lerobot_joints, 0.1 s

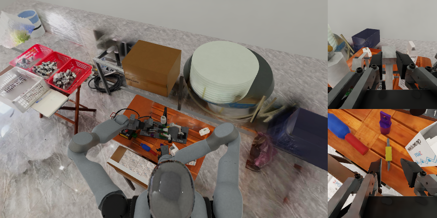R joints 25 77 -90 114 137 19 70, 392 43 59, 49 7 -87, 13 -99 -1, 35. L joints 153 49 -86 -70 -88 -32 62, 510 36 206, -8 -97 -22, -100 9 -3, 24. Camera -110 4 1338, 57 3 -82, 3 -100 -2
{"right_j1.pos": 25.3, "right_j2.pos": 76.9, "right_j3.pos": -90.1, "right_j4.pos": 114.3, "right_j5.pos": 137.3, "right_j6.pos": 19.3, "right_j7.pos": 70.1, "right_grip.pos": 36, "left_j1.pos": 153.2, "left_j2.pos": 49.4, "left_j3.pos": -85.9, "left_j4.pos": -70.3, "left_j5.pos": -88.3, "left_j6.pos": -31.8, "left_j7.pos": 61.6, "left_grip.pos": 24}

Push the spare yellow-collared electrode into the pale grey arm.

{"right_j1.pos": 24.7, "right_j2.pos": 77.4, "right_j3.pos": -91.0, "right_j4.pos": 113.6, "right_j5.pos": 136.2, "right_j6.pos": 19.3, "right_j7.pos": 69.2, "right_grip.pos": 36, "left_j1.pos": 153.2, "left_j2.pos": 49.4, "left_j3.pos": -85.9, "left_j4.pos": -70.3, "left_j5.pos": -88.3, "left_j6.pos": -31.8, "left_j7.pos": 61.6, "left_grip.pos": 0}
